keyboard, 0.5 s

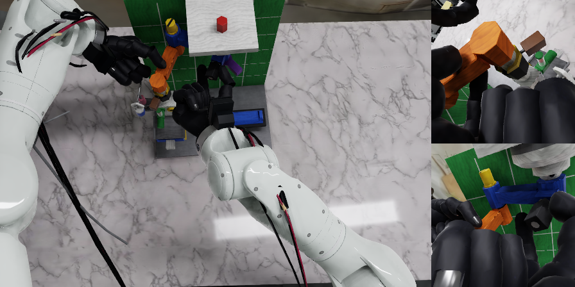R -8 780 381, 34 -7 94, 78 -53 -32, 30, tips -17 -136 198, -6 -169 191, -30 -137 94, -13 -136 82, 2 -128 80. L -102 821 408, 96 -3 -28, 4 100 3, 19, tips -28 152 184, -20 169 179, -29 139 86, -18 136 76, 1 130 70. Camera 1124, 0 96 29, 100 0 0

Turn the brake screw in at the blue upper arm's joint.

R> d1 x30 thumb 6 -7 -3 index 5 12 -8 L> x19
